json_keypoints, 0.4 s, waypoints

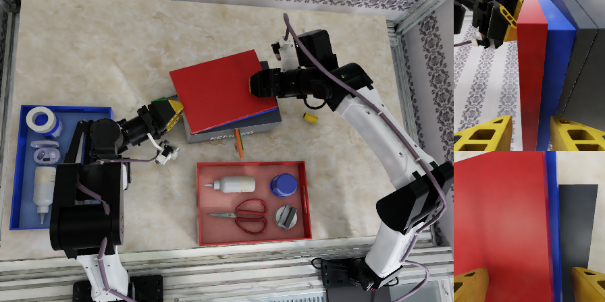R 480 -50 124, 32 40 -86, 24 -91 -34, 61. L 415 165 116, 49 -87 -1, -2 0 -100, 26. Camera 153 202 860, 20 -19 -96, -5 -98 19
{"right": {"points": [441.1, -98.1, 227.0, 470.2, -13.3, 137.6, 489.5, -86.8, 110.5]}, "left": {"points": [356.8, 269.4, 116.5, 415.0, 164.7, 92.7, 415.9, 164.8, 138.7]}}

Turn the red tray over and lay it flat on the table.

{"right": {"points": [440.9, -98.2, 230.5, 479.2, -9.7, 148.6, 502.5, -81.6, 121.2]}, "left": {"points": [350.2, 265.0, 118.4, 417.6, 165.5, 96.9, 417.1, 165.7, 142.1]}}
